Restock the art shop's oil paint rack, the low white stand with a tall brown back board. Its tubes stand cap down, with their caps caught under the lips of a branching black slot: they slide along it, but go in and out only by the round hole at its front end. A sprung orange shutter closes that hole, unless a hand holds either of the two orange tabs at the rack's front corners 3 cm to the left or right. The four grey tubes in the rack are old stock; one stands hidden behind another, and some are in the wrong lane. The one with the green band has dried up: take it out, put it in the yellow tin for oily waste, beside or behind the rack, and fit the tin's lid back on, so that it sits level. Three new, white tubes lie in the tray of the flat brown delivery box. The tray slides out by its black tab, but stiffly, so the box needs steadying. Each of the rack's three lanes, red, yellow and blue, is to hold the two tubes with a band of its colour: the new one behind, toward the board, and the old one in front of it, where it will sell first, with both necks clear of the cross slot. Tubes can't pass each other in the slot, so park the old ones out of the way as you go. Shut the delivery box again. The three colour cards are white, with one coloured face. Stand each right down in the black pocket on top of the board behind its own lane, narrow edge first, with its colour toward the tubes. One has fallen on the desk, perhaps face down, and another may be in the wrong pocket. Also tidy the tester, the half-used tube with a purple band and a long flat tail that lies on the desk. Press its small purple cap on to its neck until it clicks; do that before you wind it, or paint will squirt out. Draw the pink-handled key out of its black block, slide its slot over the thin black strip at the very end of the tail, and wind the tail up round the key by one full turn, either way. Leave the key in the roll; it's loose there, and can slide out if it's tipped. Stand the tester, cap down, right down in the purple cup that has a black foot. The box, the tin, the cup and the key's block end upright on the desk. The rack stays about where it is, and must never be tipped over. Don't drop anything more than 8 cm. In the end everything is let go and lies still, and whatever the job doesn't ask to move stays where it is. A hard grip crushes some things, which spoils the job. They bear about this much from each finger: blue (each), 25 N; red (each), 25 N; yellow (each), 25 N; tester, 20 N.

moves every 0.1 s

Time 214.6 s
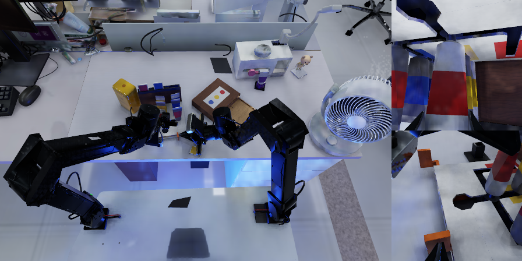C561 R490699352407535509509499600000 L471683369517559579402504517034

L490498499
L490498499
L494497499
L498497500
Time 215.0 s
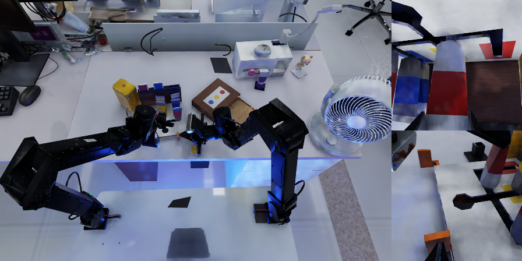C561 R490699352407535509509499600000 L468683369515559579401504516034

L500498500
hold
hold
L500498500
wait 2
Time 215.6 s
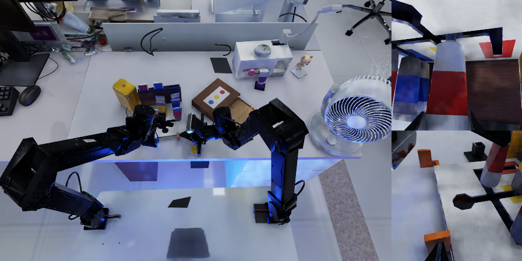C561 R490699352407535509509499600000 L468683369516559579402504517034

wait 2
L493499500500497500490
L486499499500494500490
L481500498500491500490
L479499499500489500490
